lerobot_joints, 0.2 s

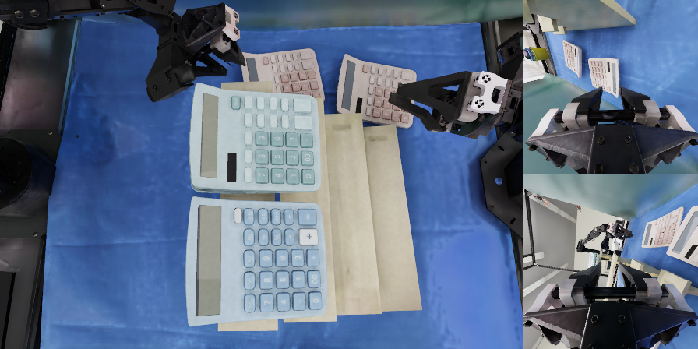R joints -22 -25 80 -6 -53 82, 90 -175 202, 28 96 -1, 20 -7 -98, 38. L joints 38 4 32 -45 34 156, 196 85 103, -3 -58 -82, -11 81 -57, 36. Camera -142 5 680, 24 4 -97, 1 -100 -4
{"right_j1.pos": -22.4, "right_j2.pos": -24.8, "right_j3.pos": 80.1, "right_j4.pos": -6.2, "right_j5.pos": -52.8, "right_j6.pos": 81.6, "right_grip.pos": 55, "left_j1.pos": 38.3, "left_j2.pos": 4.0, "left_j3.pos": 31.6, "left_j4.pos": -45.3, "left_j5.pos": 34.0, "left_j6.pos": 155.9, "left_grip.pos": 52}

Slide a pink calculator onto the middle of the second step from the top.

{"right_j1.pos": -24.1, "right_j2.pos": -25.6, "right_j3.pos": 80.3, "right_j4.pos": -5.8, "right_j5.pos": -53.5, "right_j6.pos": 85.6, "right_grip.pos": 55, "left_j1.pos": 38.5, "left_j2.pos": 7.2, "left_j3.pos": 31.8, "left_j4.pos": -47.9, "left_j5.pos": 31.9, "left_j6.pos": 158.3, "left_grip.pos": 52}
